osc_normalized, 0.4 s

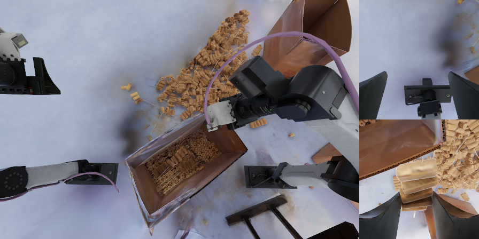R 221 -178 370, 15 25 -96, 92 31 23, 41. L 272 457 412, 46 -2 -89, -3 -100 1, 87. Camera 53 6 830, 28 1 -96, 2 -100 -1

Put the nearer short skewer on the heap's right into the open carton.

[-0.205, 0.205, 0.052, 0.046, -0.029, 0.057, 0.18, 0.000, 0.000, 0.000, 0.000, 0.000, 0.000, -1.00]
